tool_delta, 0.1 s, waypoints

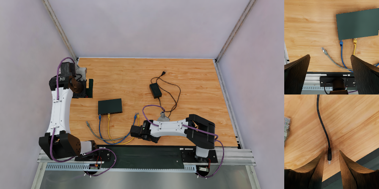R 77 940 265, 31 86 39, 79 -1 -61, 26. L -321 746 432, 0 89 45, 100 0 -1, 77. Camera 963, 0 86 51, 100 0 0

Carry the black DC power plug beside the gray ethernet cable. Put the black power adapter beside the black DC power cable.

R544514449501500500501 L500501500501500499499
